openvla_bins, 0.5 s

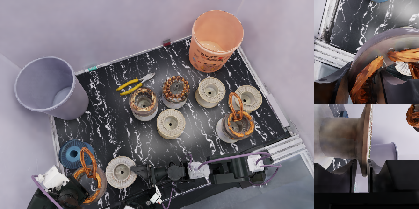R -101 294 903, -98 17 -3, -2 -32 -95, 15. L -293 325 756, -29 -2 96, 73 -65 21, 35. Camera 1045, 0 -31 -95

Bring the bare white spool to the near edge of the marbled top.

128 128 128 128 127 128 139 128 128 128 128 128 128 0
